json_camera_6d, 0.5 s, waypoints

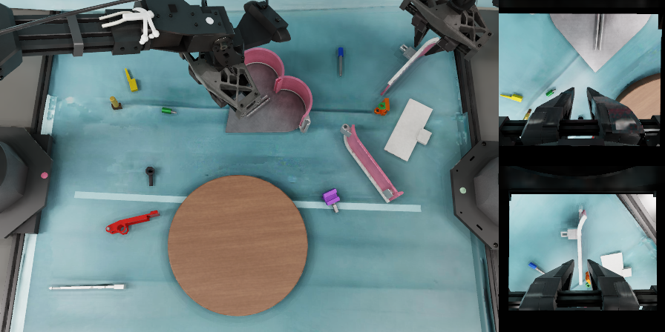R 329 -226 827, -4 27 96, 73 67 -16, 20. L -52 -124 782, -4 27 96, 67 72 -18, 18. Camera 815, 4 -27 -96
{"right": {"position": [0.329, -0.226, 0.827], "rotation": [0.685, -0.696, 0.217, 0.728, 0.667, -0.157], "gripper": 0.020}, "left": {"position": [-0.052, -0.124, 0.782], "rotation": [0.745, -0.633, 0.210, 0.666, 0.724, -0.179], "gripper": 0.018}}

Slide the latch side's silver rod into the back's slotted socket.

{"right": {"position": [0.324, -0.219, 0.849], "rotation": [0.685, -0.691, 0.230, 0.727, 0.666, -0.166], "gripper": 0.019}, "left": {"position": [-0.052, -0.124, 0.782], "rotation": [0.746, -0.632, 0.212, 0.665, 0.725, -0.178], "gripper": 0.018}}
